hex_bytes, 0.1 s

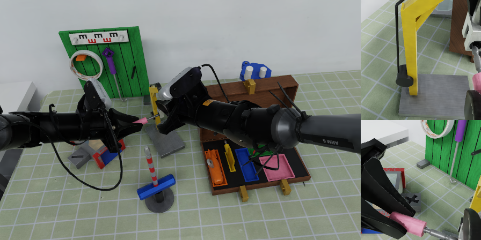R -60 417 423, -72 35 60, 64 -1 77, 13. L -128 453 391, 78 48 41, 47 0 -88, 13. Camera 588, -4 75 66, 100 5 0

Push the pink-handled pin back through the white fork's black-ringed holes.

8008008007FD7FD7F7FFF800800800800800800FFF
